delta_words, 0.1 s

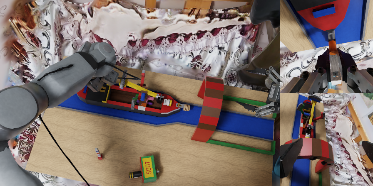R 281 820 380, -72 51 48, 27 -43 86, 88. L -249 1070 512, -47 86 19, -36 0 -93, 12. Camera 1290, 0 92 40, 100 0 0

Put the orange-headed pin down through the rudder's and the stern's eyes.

R tipaway 0 open 1 L down 4 tipaway 0 close 12
